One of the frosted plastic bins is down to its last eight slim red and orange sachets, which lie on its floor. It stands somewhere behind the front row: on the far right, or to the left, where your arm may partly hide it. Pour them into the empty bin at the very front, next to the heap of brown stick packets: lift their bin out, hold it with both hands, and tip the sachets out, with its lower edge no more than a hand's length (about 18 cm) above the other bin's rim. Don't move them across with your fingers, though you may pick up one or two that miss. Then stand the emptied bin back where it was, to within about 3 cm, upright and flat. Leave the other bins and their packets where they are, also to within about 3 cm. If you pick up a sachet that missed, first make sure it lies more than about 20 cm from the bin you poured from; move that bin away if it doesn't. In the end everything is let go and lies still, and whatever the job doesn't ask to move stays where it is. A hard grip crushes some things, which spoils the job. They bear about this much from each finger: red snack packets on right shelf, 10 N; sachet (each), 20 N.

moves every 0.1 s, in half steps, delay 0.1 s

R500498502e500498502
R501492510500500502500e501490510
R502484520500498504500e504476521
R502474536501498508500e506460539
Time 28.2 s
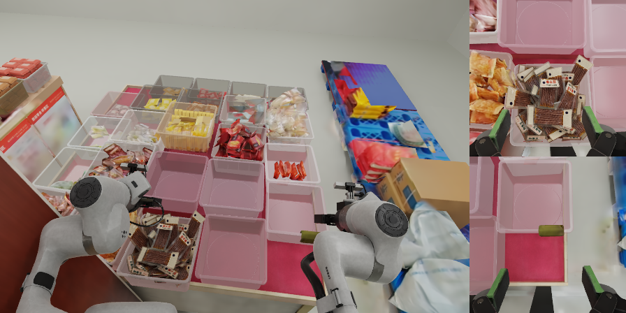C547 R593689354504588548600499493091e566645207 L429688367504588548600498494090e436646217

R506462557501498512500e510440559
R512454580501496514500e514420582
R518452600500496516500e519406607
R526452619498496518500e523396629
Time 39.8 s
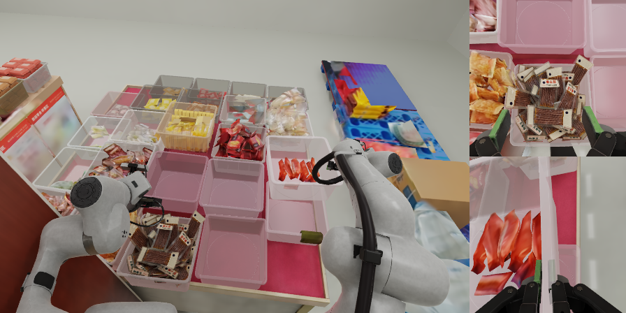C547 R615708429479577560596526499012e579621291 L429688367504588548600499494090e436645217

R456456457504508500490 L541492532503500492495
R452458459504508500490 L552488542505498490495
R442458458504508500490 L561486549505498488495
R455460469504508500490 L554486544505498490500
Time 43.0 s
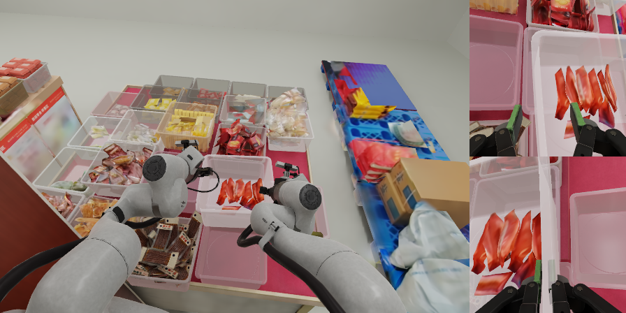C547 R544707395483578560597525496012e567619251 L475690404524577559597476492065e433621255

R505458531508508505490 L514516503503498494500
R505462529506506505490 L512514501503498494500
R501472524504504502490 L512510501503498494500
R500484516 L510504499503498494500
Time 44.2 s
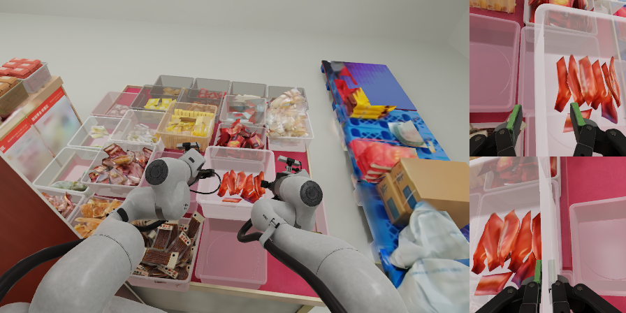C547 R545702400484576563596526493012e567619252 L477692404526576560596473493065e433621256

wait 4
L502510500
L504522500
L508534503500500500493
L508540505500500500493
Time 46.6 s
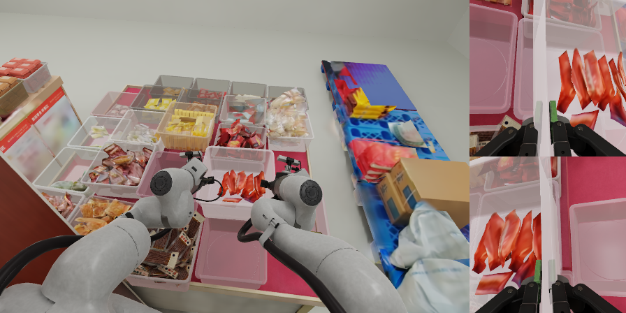C547 R545702400484576563596526494012e567619252 L478703405527575560596472493013e433619263

L502498504
L502496504
L502496504
L502496504
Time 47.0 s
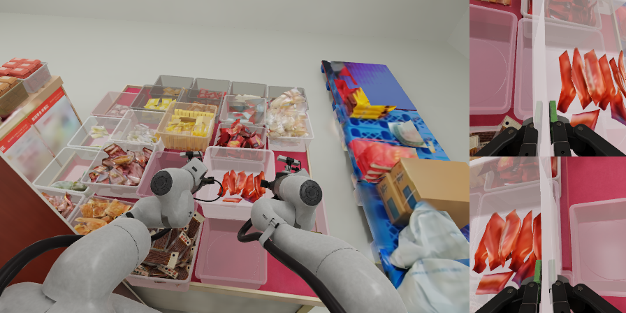C547 R545702400484576563596526494012e567619252 L479703405527575560596472492012e433619263

L500496502
L500496502
hold
hold
hold
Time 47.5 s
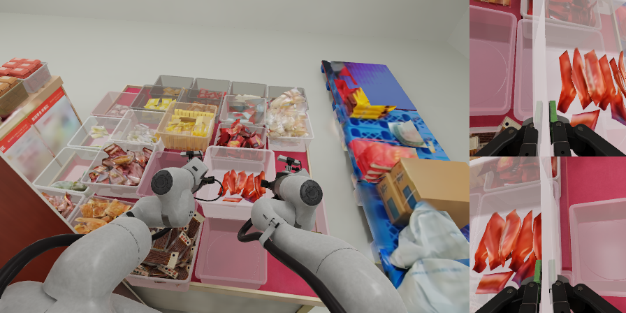C547 R545702400484576563596526493012e567619252 L479703405526575560596473492012e433619263

hold
R498502498
R498502498
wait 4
R499496488494500501490 L497494486494500499490
R499490476488500501490 L499488476488500501490
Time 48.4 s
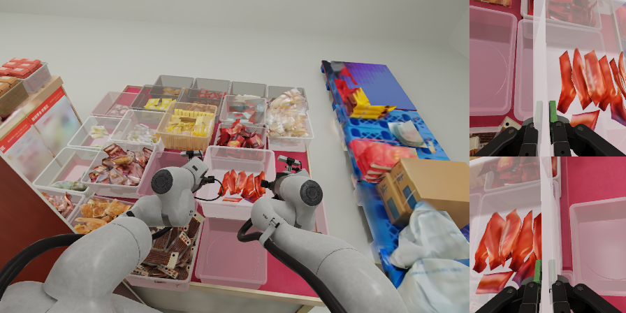C547 R545702399483577562596527493012e567619251 L479703405526576559596473492012e433619262

R497476455478500502490 L497474453478500502490
R498460439470500503490 L497458435472498501490
R500450428464500502490 L496446419464498502490
R500444420460502500490 L497442409459496504490
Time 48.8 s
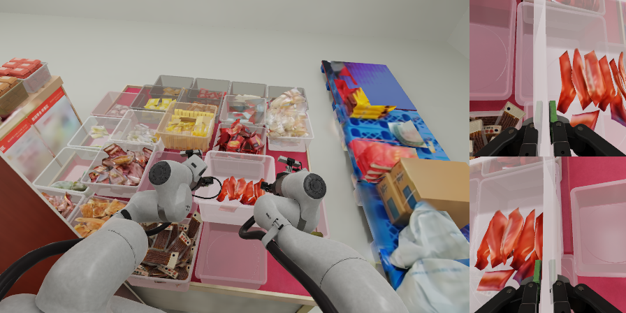C547 R543700391480584550595528490014e566621245 L478701398527584547596473495012e434621257

R502456438466502498490 L500452426467494505490
R502460438464502498490 L500454426465494504490
R503466436458502500490 L500460424459494506490
R503476452466502498490 L500470442467494505490
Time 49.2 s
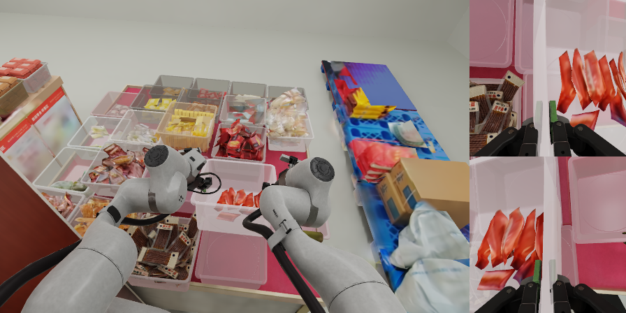C547 R543693378478592532595528485014e566623238 L477694385525592529597474500012e433623250

R503474452462502498490 L500466442463494504490
R502474444456502497490 L499466436457494506490
R501474436450502499490 L498468425449494507490
R498476438446502500490 L496470427447494507490
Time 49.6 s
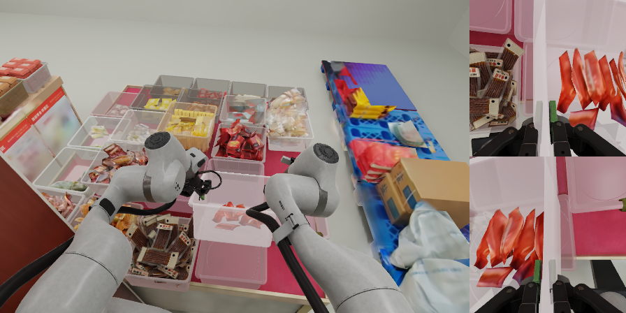C547 R542688366477597512595525480013e566623239 L477689372523597509597477504012e434623250

R499488448444502500490 L497482435445492506490
R499500456444502500490 L496494443443492506490
R500512464442502500490 L497506453443492506490
R501518470442504500490 L498514460441492506490
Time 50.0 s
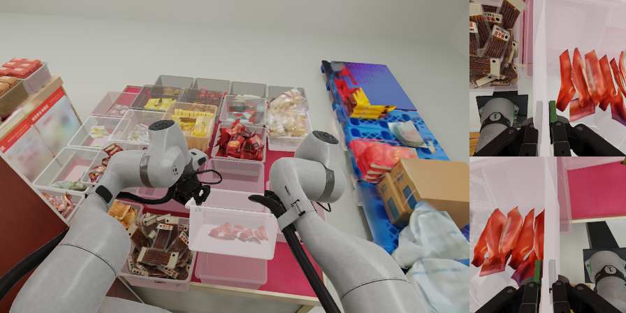C547 R541686353476596486595520475013e567621245 L475687359519597483598482509012e434621255

R502526478440504500490 L501520470441490506490
R504528482440504500490 L502522478441490504490
R505534490440504500490 L503528486441490506490
R504536496438504500490 L505530492439490506490
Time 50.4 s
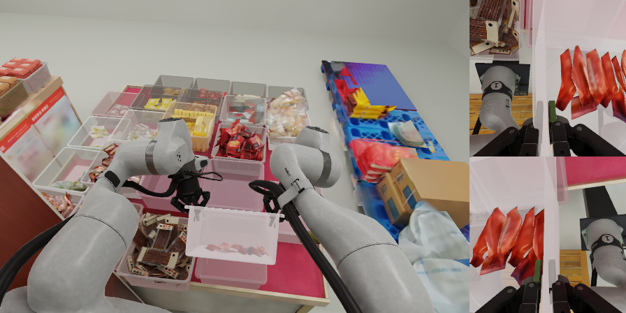C547 R541689347474588460595514471013e568619257 L475690352517588456598488512011e436619267

R505540507438504500490 L504532504439490508490
R507540515438504500490 L505532513439490508490
R507536527438504500490 L505528527439490510490
R508532535438504500490 L506524537439490510490
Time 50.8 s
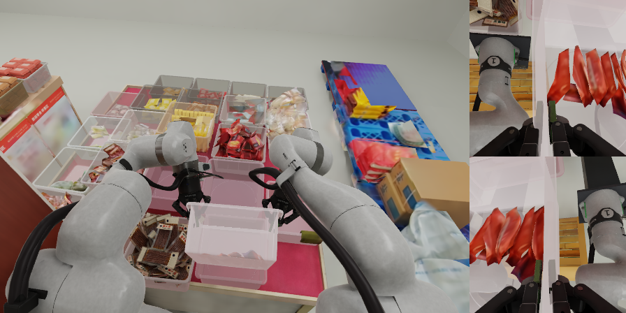C547 R541693345473572437594507468012e570618275 L475695349515573433599493515011e439618285

R509528547438502500490 L507520547438490512490
R509526553438502500490 L508518555438490512490
R508524561436502499490 L507518563438492512490
R507522565436502499490 L507518569438492512490
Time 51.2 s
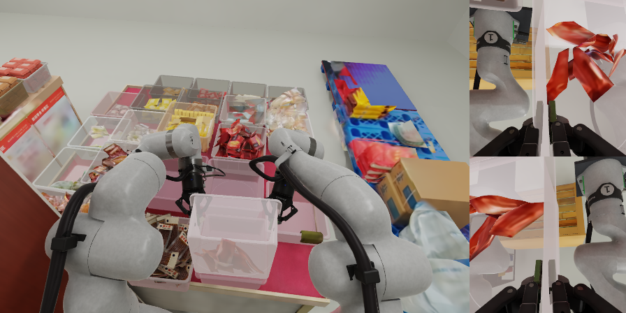C547 R541696348472551419594499467012e572623296 L475697352514551415599500516011e442623306

R509522569436502499490 L506518573438492512490
R508522573436502499490 L506518577438494514490
R508522573440500500490 L506518577442494514490
R507522571444500498490 L506520575448494513490
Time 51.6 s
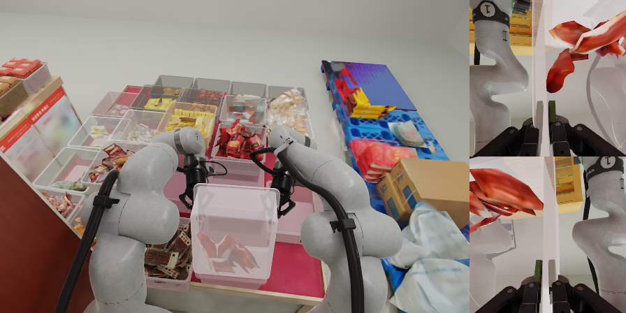C547 R542697355471525408594492468012e574635317 L476698359512525404599507515011e445634326

R507520563454500497490 L507520567456494514490
R506518555462500498490 L506518561465494512490
R505516547468500497490 L505516553470496513490
R504514541472500497490 L503516545475496511490
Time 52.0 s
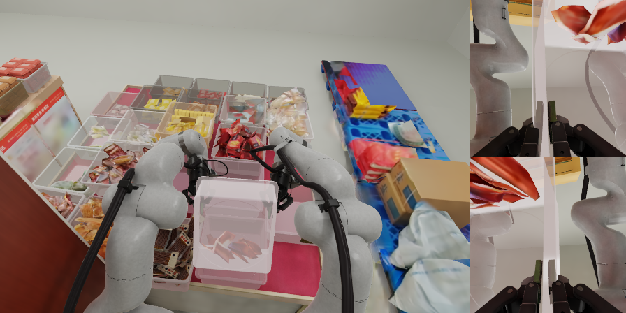C547 R542698362471506405595487470012e575647330 L476699366512505401599511513011e447645339

R504514535476500496490 L504516541479496512490
R505516529480498496490 L505518533485496510490
R505518527482498496490 L505520531485496512490
R505518527480498496490 L505520531483496512490
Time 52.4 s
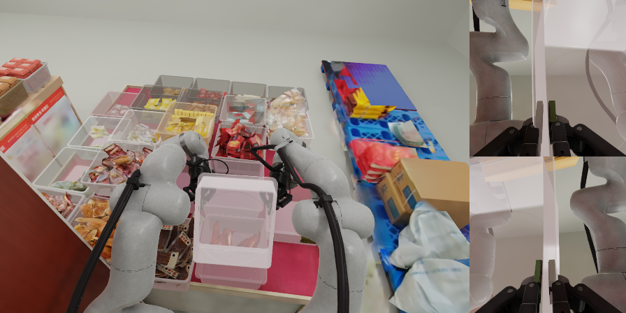C547 R543698365471497404595485472012e576654335 L476698369512497401599513511011e447652345

R504518523482500496490 L503520526485496510490
R502518518486500495490 L504524523489496511490
R503518514492500495490 L502524518493496511490
R503516510494500495490 L503522514497496510490
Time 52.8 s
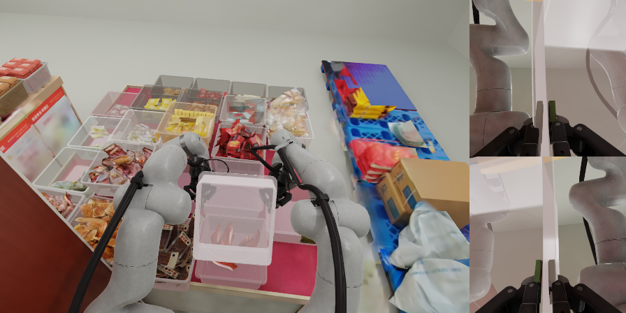C547 R543699367471492405595484473012e576658338 L476699371512492401598514510011e447656347

R503514508494500495490 L503518512497496510490
R503514508494500495490 L503518510497496510490
R503512506494500495490 L503518508497496510490
R502510504 L501518506499496510490
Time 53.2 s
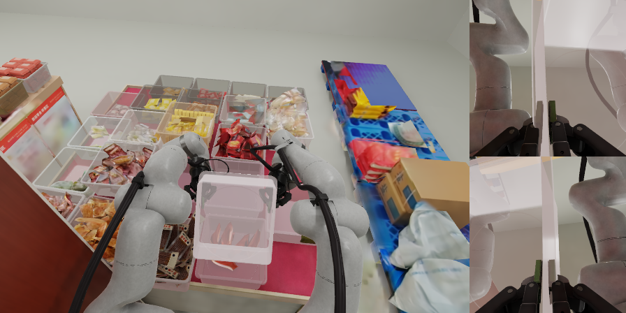C547 R543700368471491405595483473012e576659339 L477699372512491401598515510011e447657348

R500504502 L501514506501496508490
L500510504501496506490
R500496500 L500506502
R502496500 L500504502
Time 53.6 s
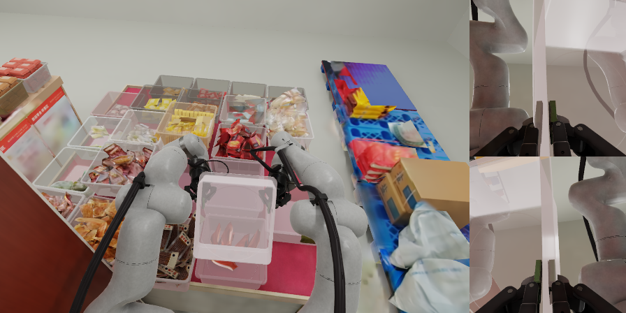C547 R543701368471490405595481473012e577661339 L477700372513490401598518511012e447658349

R502496498 L502504500
L502504500
L500506498
L500506498
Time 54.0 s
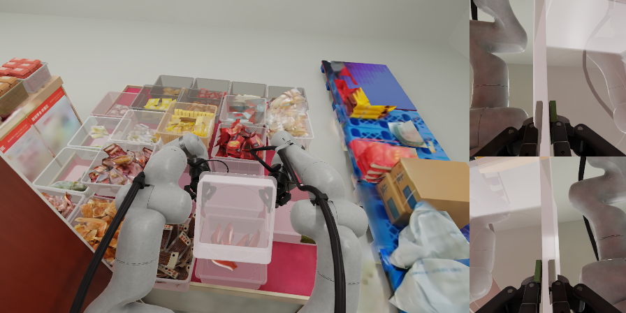C547 R543701369471490405595481473012e577661339 L477700373514490401598518512013e447658349

L500504498
L500504498
L500504498
hold
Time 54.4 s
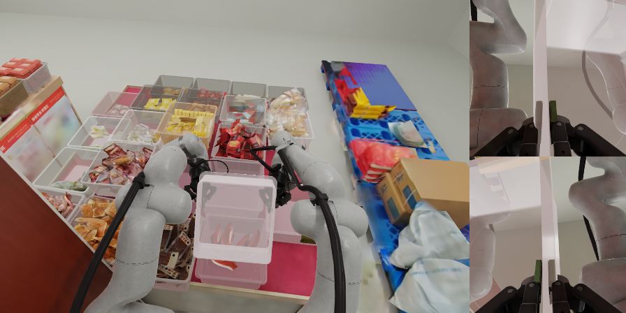C547 R543701369471490405594481473012e577661339 L477701373514491401597519512013e447658349

hold
hold
L498500496
R499498490508500501490 L499498490506500499490
R500496484512500499490 L498496484512502499490
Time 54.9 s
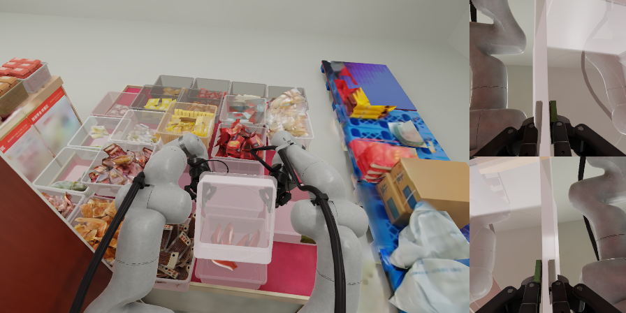C547 R543701369471490405594480473012e577659339 L477701373515491401597519513014e446657348

R497496472524500499490 L497494472522502498490
R496494459534500500490 L494492461532502497490
R493492447544500499490 L491488447543504494490
R493490437552498499490 L491484435551506493490
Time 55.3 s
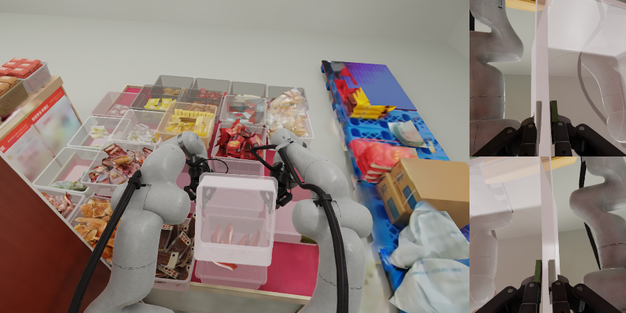C547 R543700366470503405594482470012e576652333 L477701371517504401597517517015e446650342

R493490431556498500490 L489482429555506494490
R494490427558498500490 L490482425557508494490
R494490427558498500490 L490482425557508494490
R493494429558498500490 L490486425555508494490
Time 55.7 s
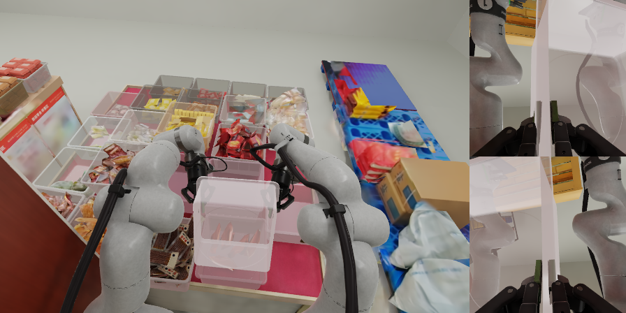C547 R542697359471530409594489466012e574636318 L477699364517531407597511521015e445635327

R495494433556498500490 L491488429555508494490
R494496439556496500490 L491488433555508496490
R495494447558496500490 L492486441557508496490
R495492453559496498490 L491484447557510496490
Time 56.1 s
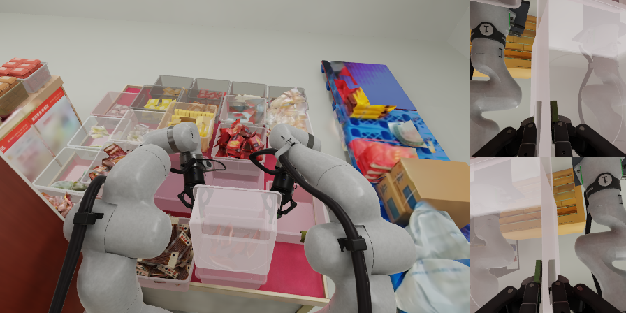C547 R542695352472554421593496464012e572624297 L476697357518555419597503524015e442623306

R498486466559496498490 L494480459557510496490
R499482474559496498490 L495476467557510496490
R499478490560496500490 L496470481559510496490
R500476502560494500490 L497468494559510496490
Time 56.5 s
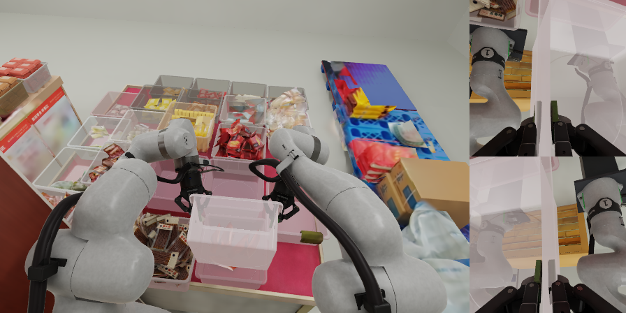C547 R542692348474575439593504464012e570618276 L476694354520576438597495524015e439618285

R500476516560494500490 L497468506559510498490
R501476526559494498490 L498470516557512498490
R502480538559494498490 L499474528557512498490
R503482547559494498490 L500476536557512498490
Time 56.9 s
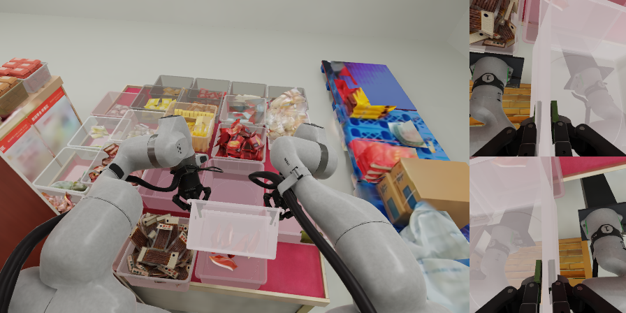C547 R542688351475590464593512467012e568618259 L476690358521590462597486522016e436618268

R504486557559494498490 L501480544556512500490
R505490565557492498490 L501484550556512500490
R504498573557492498490 L502494559556512502490
R506504579557492498490 L501502564554512502490
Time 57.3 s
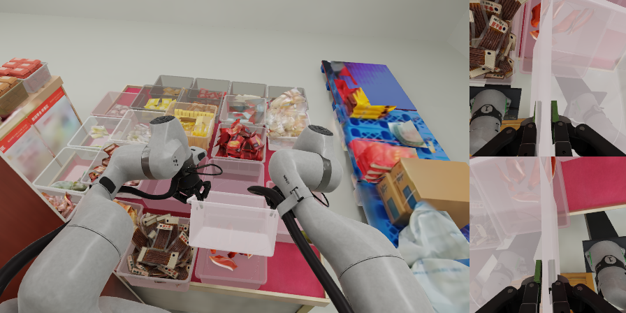C547 R542687360478597491594519471012e567620247 L477688367523597490596479517016e434620258

R505514585557492496490 L503512571554512502490
R505520589557492496490 L502520575554512504490
R505524585553492495490 L503526571552512503490
R504526581549492497490 L501526564548514505490
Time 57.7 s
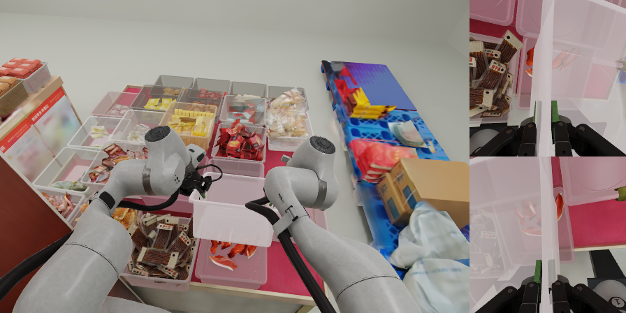C547 R543690372480596518594524477012e566622241 L477691380525595517595473512016e433622252

R504524573543492496490 L502524555540514506540
R505520567537492496490 L503522549536516506540
R507516565535492496490 L507522547532516505540
R503510571537490496490 L512528539529520507540
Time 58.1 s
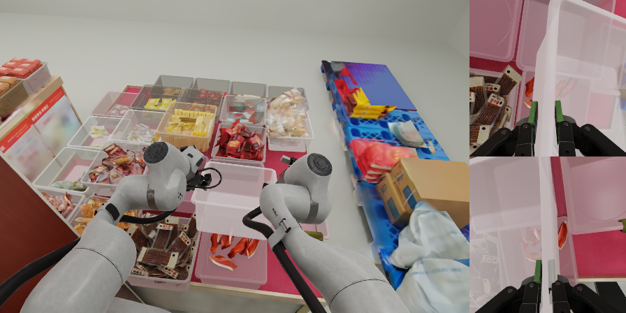C547 R544696380482592535594526480012e566623239 L476694390525589538595470509034e433623250

R496506574537490496490 L518534538527522509531
R492506578537490494490 L524538541527522511521
R490506575533490493490 L526514537521522510512
R486504573529490495490 L529488531517524512500
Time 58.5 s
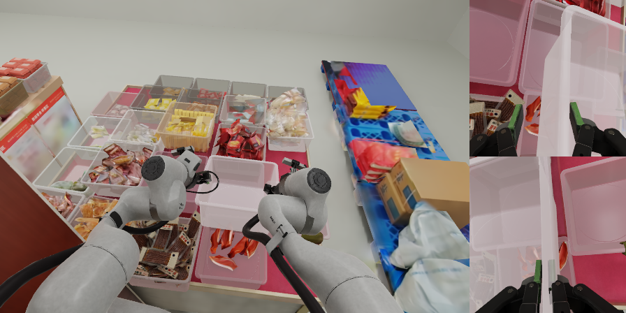C547 R546700387484586549595527484012e566622241 L474696398524582552595468506065e433622252

R485500565524490497490 L526454523511524511500
R486494559521490496490 L520430516509524511500
R484490555519488496490 L517414514505524511500
R500488560519488496490 L496418496503524512500
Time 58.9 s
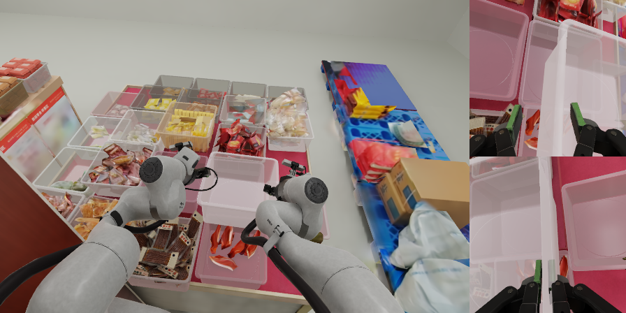C547 R547703391485582555595527486012e566621244 L472687403525577559594467503065e433622251

R517488568519488496490 L480428478497524514500
R535492574521490496490 L463438466494522515500
R527490567517490496490 L475458465494522517500
R540488564513490495490 L474468461494522517500
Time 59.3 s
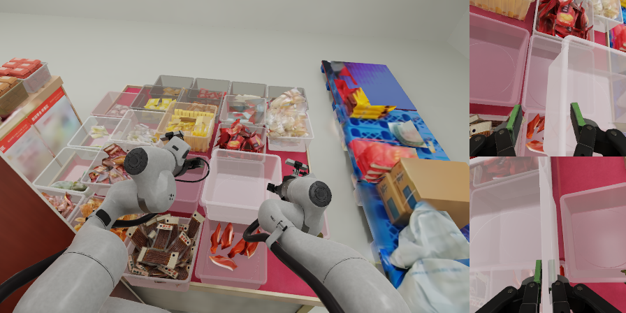C547 R553704396484578560595528488012e568620248 L466676402527575561594465502065e431624247

R550484563511490495490 L472476459492522519500
R565476567510490497490 L462476456492522519500
R551472566508490497490 L472482463492522519500
R555472570508490497490 L485488468492522519500
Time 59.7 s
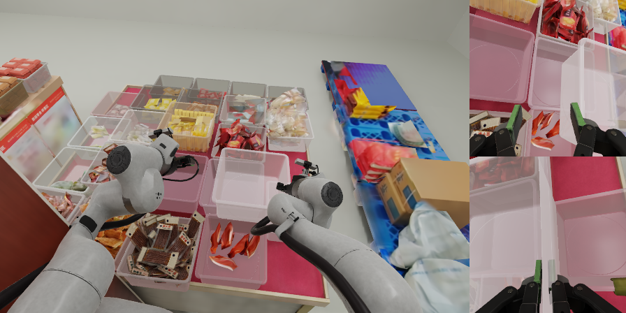C547 R563705399484578561595528489012e571619252 L458671399527574561593464502065e430627242

R557474570507488495490 L501498476492522519500
R567476573507488495490 L506504479490522521500
R553478566505488494490 L510506483490522521500
R557478568504488496490 L510508485490522521500
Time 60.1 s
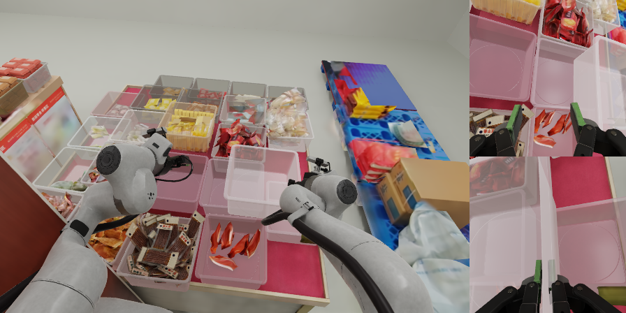C547 R574704403484577562595528490012e574618255 L457670397527574561593464501065e430628239

R561478569504488496490 L512506485492522519500
R573478572504488496490 L512508485492520519500
R559478567505488494490 L514508485492520519500
R561480571503488494490 L514508485492520519500
